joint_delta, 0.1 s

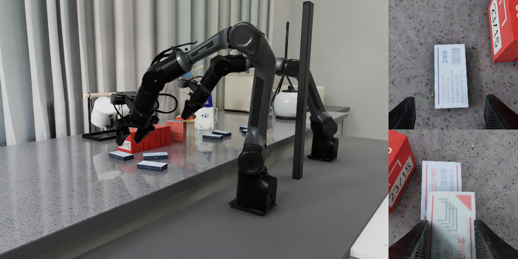R joints 51 122 -112 -23 59 39, 407 52 104, 58 14 -80, 31 -95 5, 34. L joints 18 90 -56 -24 32 39, 373 369 66, 59 -4 -81, -8 -100 -1, 60. Camera -344 999 261, 59 -79 -17, -80 -60 1

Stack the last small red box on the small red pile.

R504471501504483496490 L501506501481494505501
